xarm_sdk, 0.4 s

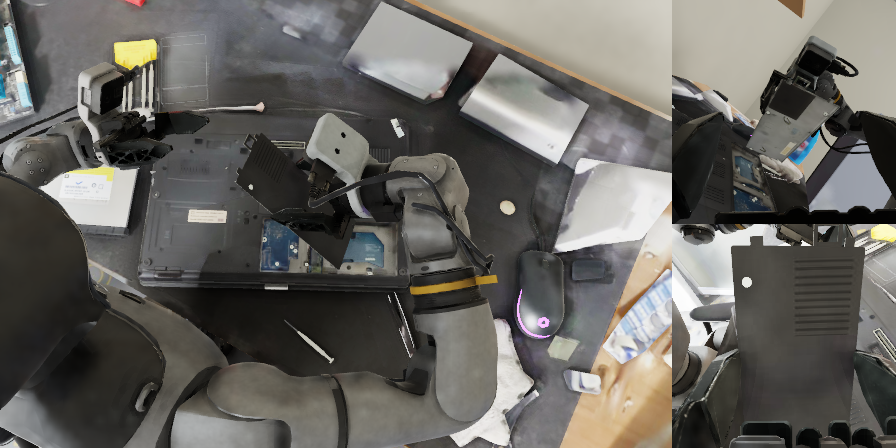R 240 -62 156, -19 83 -53, 97 8 -21, 69. L 249 81 162, 31 -88 35, -78 -2 63, 81. Camera 49 -197 765, 27 12 -95, 40 -92 0
right.set_servo_cartesian([239.5, -62.5, 156.0, -158.1, -55.2, 76.6])
right.set_gripper_position(715)
left.set_servo_cartesian([249.4, 80.6, 162.4, 60.8, -43.8, 40.7])
left.set_gripper_position(837)

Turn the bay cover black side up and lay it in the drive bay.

right.set_servo_cartesian([238.7, -74.5, 138.4, -169.3, -44.7, 89.4])
right.set_gripper_position(603)
left.set_servo_cartesian([250.7, 90.3, 161.0, 61.3, -43.9, 41.1])
left.set_gripper_position(850)
